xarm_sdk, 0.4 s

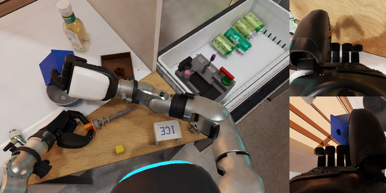R 401 158 152, 46 73 -51, -29 67 68, 53, tips -66 65 189, -70 136 195, -56 85 122, -74 95 117, -93 101 109. L 269 140 39, 4 -82 -58, -98 -14 13, 12, tips -24 -81 192, -25 -114 197, -29 -83 134, -49 -88 131, -70 -93 128. Camera 72 19 630, 40 -10 -91, -25 -97 0
right.set_servo_cartesian([401.2, 157.6, 152.4, 126.7, 31.6, 168.7])
right.set_gripper_position(457)
right.move_thumb(-66.1, 65.0, 189.0)
right.move_index(-70.4, 136.3, 194.7)
right.move_middle(-55.9, 85.2, 122.0)
right.move_ring(-74.3, 94.9, 116.7)
right.move_little(-92.5, 101.3, 108.6)
left.set_servo_cartesian([268.6, 140.2, 39.1, 167.7, -53.9, -71.8])
left.set_gripper_position(101)
left.move_thumb(-24.0, -80.8, 191.7)
left.move_index(-25.3, -113.6, 197.0)
left.move_middle(-29.1, -83.1, 134.3)
left.move_ring(-49.1, -87.5, 130.6)
left.move_little(-69.9, -92.8, 128.1)

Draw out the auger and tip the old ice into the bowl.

right.set_servo_cartesian([396.0, 167.2, 182.9, 132.2, 2.4, 163.7])
right.set_gripper_position(325)
right.move_thumb(-66.2, 64.5, 189.0)
right.move_index(-70.4, 136.1, 194.7)
right.move_middle(-55.9, 85.2, 121.9)
left.set_servo_cartesian([268.5, 140.2, 39.2, 167.8, -53.9, -71.9])
left.set_gripper_position(0)
left.move_thumb(-24.1, -80.4, 191.8)
left.move_index(-25.3, -113.7, 197.1)
